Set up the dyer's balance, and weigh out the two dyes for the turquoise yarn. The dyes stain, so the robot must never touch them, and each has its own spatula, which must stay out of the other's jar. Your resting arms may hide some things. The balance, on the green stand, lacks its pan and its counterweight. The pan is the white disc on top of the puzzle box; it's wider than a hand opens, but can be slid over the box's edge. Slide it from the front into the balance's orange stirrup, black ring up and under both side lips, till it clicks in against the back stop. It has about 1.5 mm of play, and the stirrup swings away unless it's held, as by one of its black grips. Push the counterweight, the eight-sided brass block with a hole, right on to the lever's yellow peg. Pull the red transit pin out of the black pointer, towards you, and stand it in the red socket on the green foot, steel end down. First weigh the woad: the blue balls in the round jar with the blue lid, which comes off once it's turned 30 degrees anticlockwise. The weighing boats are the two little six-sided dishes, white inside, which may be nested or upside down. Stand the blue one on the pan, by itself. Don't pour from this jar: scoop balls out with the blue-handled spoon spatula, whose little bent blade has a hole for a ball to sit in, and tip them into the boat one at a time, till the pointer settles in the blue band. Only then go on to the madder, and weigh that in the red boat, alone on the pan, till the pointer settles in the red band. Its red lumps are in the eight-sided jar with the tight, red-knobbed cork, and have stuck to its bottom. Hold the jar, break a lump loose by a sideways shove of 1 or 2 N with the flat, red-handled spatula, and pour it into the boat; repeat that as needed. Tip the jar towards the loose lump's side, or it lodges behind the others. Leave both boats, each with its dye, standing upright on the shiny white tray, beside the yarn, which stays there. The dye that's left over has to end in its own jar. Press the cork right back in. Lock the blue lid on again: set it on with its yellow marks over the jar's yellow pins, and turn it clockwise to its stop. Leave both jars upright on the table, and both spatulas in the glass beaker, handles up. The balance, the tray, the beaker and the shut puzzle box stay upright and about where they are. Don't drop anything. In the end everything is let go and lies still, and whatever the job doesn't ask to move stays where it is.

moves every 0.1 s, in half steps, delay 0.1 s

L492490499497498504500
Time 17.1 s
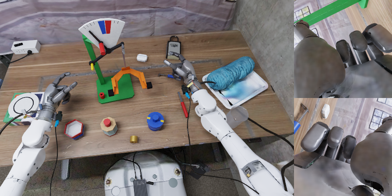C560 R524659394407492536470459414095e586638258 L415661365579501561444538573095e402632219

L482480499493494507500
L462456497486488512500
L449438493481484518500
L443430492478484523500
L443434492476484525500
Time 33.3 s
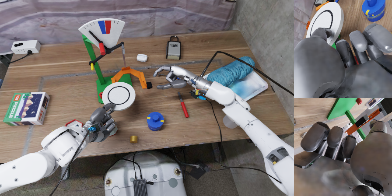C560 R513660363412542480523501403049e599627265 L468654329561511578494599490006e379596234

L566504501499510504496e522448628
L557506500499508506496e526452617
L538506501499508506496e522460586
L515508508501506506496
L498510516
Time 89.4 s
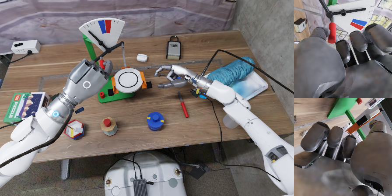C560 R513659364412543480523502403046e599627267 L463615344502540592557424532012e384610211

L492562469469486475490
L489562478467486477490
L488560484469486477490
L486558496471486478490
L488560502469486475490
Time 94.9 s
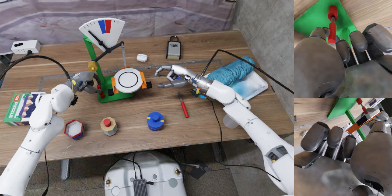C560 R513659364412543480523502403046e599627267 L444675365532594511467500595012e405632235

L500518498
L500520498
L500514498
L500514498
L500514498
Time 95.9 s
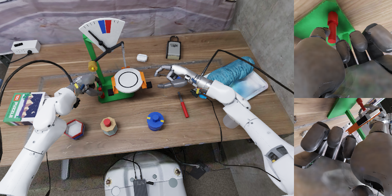C560 R513659364412543480523502403046e599627267 L444681365532594511467500594012e406633235

L500500500
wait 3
L500500500500500500514
hold
hold
L500500500500500500493
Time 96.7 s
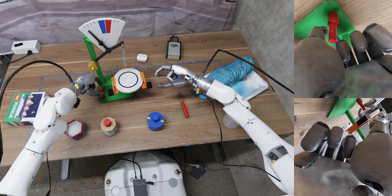C560 R513659364412543480523502403046e599627267 L444681365532594511467500595020e406633235

L500500500500500500492
hold
hold
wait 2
L500500500500500500511
L500500500500500500511
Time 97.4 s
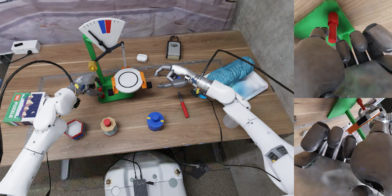C560 R513659364412543480523502403046e599627267 L444681365532594511467500595016e406633235

L500500500500500500506
hold
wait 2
L498498500500500500511
L498496500500500500511
L490474497500500500508
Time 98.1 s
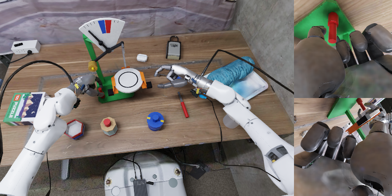C560 R513659364412543480523502403046e599627267 L444681364532594510467501595029e406632235

L482454495
L478444497
L480448497
L474470472502496498500
L467490449502492498500
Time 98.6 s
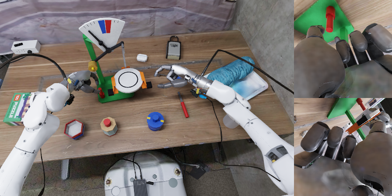C560 R513659364412543480523502403046e599627267 L441671363532594511467500594033e403630233

L462510430500490498512
L464512426500492498512
L462510426500492498507
L471508447500494498500
L471508447500492498527
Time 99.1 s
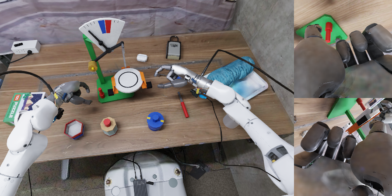C560 R513659364412543480523502403046e599627267 L432671349533593514461500592044e399629216

L468506439500492498527
L462508428500490498515
L471508447500494500500
L473508446500494498520e496480441
L470506439500492498520
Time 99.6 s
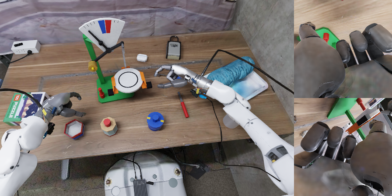C560 R513659364412543480523502403046e599627267 L426672336534593517455499589075e399627201

L462508428500490498511
L475508448
L478508454500496500500
L478502458500496500500
L478504456500494498500
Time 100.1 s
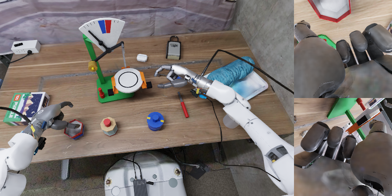C560 R513659364412543480523502403046e599627267 L419673324534592520451499587090e401623188

L481504465
L486504470500496498500
L489500478
L492500483
L492500485500498500500
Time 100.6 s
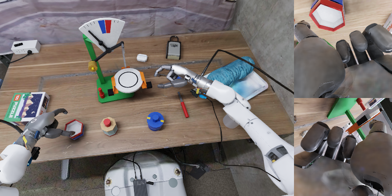C560 R513659364412543480523502403046e599627267 L415674317534592521448499585090e403620180

L492500485
L494500485
L492500485502498500500
L495500491
L499500496
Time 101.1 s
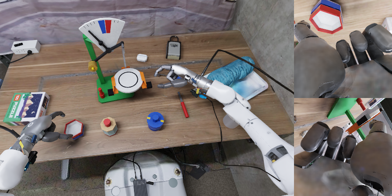C560 R513659364412543480523502403046e599627267 L414674313534591522447499585090e404619177

hold
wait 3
L500508500
L504520503500498500500
L508536503
L511538508498496498500
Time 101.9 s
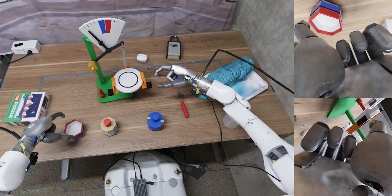C560 R513659364412543480523502403046e599627267 L414676313533592523446498584090e405619177

L509536507
L507520505
L506516503
L505516505
L508518503
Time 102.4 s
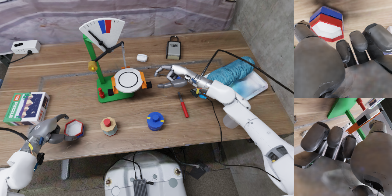C560 R513659364412543480523502403046e599627267 L415682314533591523444499583090e406622178

L508518503
L505514505
L505514505
L505514505
L504510503500500500460
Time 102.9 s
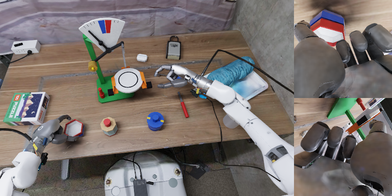C560 R513659364412543480523502403046e599627267 L416686315533591523444499583090e406623180

L502504500500500500460
L502502500502500500460
L502502500500500500460
L502504498500500498460
L502502500500500498460
